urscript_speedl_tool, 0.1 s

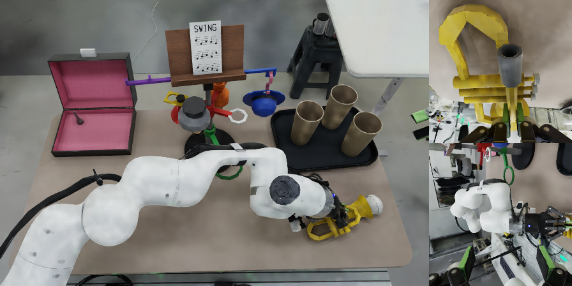R 449 602 422, -86 50 -10, 49 87 8, 87. L 377 921 352, 66 74 15, -26 3 97, 12. Camera 982, -1 84 54, 100 1 0

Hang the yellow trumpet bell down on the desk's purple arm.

speedl(in_tool([0.000, 0.000, 0.000, 0.00, 0.00, 0.00]), a=5) # right
rq_move(0) # right
speedl(in_tool([-0.054, -0.004, -0.061, 0.00, 0.00, 0.00]), a=5) # left
rq_move(254) # left
